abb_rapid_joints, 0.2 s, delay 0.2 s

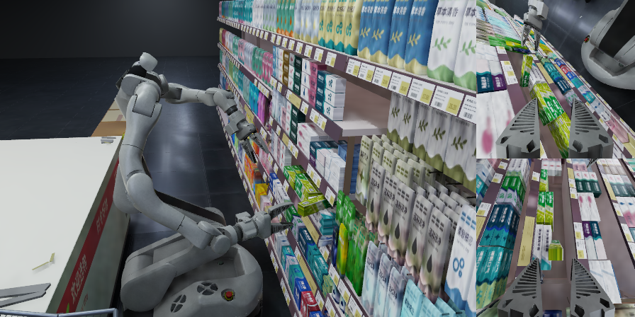R joints -91 -37 2 -76 -68 30 -38, 385 -311 639, 92 40 3, -3 -2 100, 79. L joints 50 73 29 -138 18 7 -54, 345 80 747, 45 -49 -75, -52 54 -66, 84. Camera -47 -1754 1419, 14 93 -34, 99 -15 0
T_ROB_R: MoveAbsJ [-90.9,-36.7,2.1,-76.0,-67.9,29.8,-37.5], vmax, fine, tool0;
T_ROB_R: g_MoveTo 79.4;
T_ROB_L: MoveAbsJ [50.3,73.2,29.2,-137.8,17.6,7.3,-54.3], vmax, fine, tool0;
T_ROB_L: g_MoveTo 84.4;

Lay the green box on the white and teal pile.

T_ROB_R: MoveAbsJ [-91.2,-36.8,2.4,-76.1,-67.8,29.7,-37.5], vmax, fine, tool0;
T_ROB_R: g_MoveTo 80.6;
T_ROB_L: g_MoveTo 85.2;
